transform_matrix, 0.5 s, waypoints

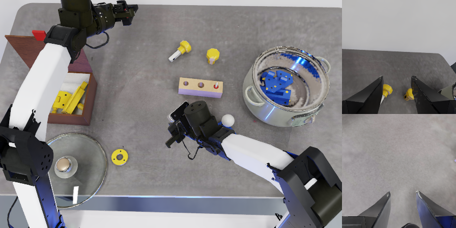R 347 -13 59, 50 49 -72, 70 -71 0, 30. L 573 115 304, 73 -57 -38, -37 -79 49, 33. Camera 2 1 882, 41 0 -91, 1 -100 1
right matrix: 0.510 0.702 0.496 0.347 0.505 -0.712 0.488 -0.013 0.696 0.002 -0.718 0.059; gripper: 0.030
left matrix: 0.581 -0.367 0.726 0.573 0.213 -0.793 -0.571 0.115 0.785 0.487 -0.382 0.304; gripper: 0.033

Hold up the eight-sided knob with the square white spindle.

right matrix: 0.515 0.701 0.493 0.347 0.511 -0.713 0.481 -0.013 0.689 0.004 -0.725 0.059
left matrix: 0.412 -0.562 0.718 0.590 -0.029 -0.795 -0.606 0.083 0.911 0.229 -0.343 0.269; gripper: 0.032
